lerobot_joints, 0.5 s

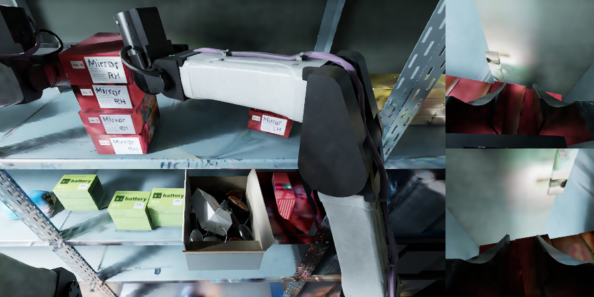R joints 51 118 110 -9 50 103, 460 146 159, 98 0 -19, -19 1 -98, 39. L joints 14 81 65 4 15 -87, 459 289 159, 98 -1 -19, 19 0 98, 38. Camera -94 -2 338, 78 -2 -63, -2 -100 1
{"right_j1.pos": 51.0, "right_j2.pos": 117.9, "right_j3.pos": 109.6, "right_j4.pos": -8.5, "right_j5.pos": 49.6, "right_j6.pos": 103.2, "right_grip.pos": 45, "left_j1.pos": 14.4, "left_j2.pos": 80.6, "left_j3.pos": 65.2, "left_j4.pos": 4.0, "left_j5.pos": 14.7, "left_j6.pos": -86.9, "left_grip.pos": 44}

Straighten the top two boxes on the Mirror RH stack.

{"right_j1.pos": 54.9, "right_j2.pos": 116.9, "right_j3.pos": 107.4, "right_j4.pos": -8.4, "right_j5.pos": 49.7, "right_j6.pos": 104.6, "right_grip.pos": 45, "left_j1.pos": 15.0, "left_j2.pos": 76.4, "left_j3.pos": 61.7, "left_j4.pos": 3.3, "left_j5.pos": 20.7, "left_j6.pos": -86.6, "left_grip.pos": 45}
